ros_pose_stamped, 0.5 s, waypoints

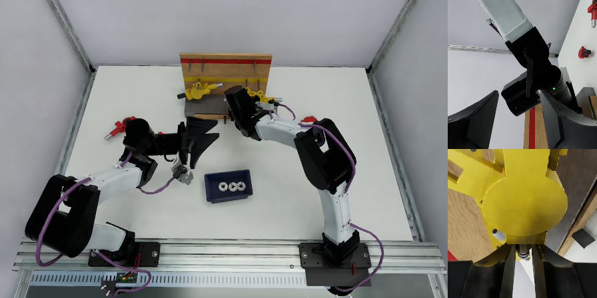R 500 -14 103, 86 -4 -51, -51 -3 -86, 17. L 271 45 255, 2 -100 6, -6 -6 -100, 54. Camera -174 16 938, 50 0 -87, 1 -100 0
right_pose: {position: {x: 0.4997, y: -0.0135, z: 0.1032}, orientation: {x: -0.619, y: 0.611, z: -0.367, w: 0.330}}
right_gripper: {position: 0.0168}
left_pose: {position: {x: 0.2713, y: 0.0454, z: 0.2546}, orientation: {x: 0.029, y: -0.686, z: 0.727, w: 0.014}}
left_gripper: {position: 0.0538}

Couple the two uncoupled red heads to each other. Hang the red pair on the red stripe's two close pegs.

right_pose: {position: {x: 0.5082, y: -0.0130, z: 0.0986}, orientation: {x: -0.603, y: 0.587, z: -0.398, w: 0.364}}
right_gripper: {position: 0.0000}
left_pose: {position: {x: 0.2714, y: 0.0453, z: 0.2547}, orientation: {x: 0.031, y: -0.688, z: 0.725, w: 0.012}}
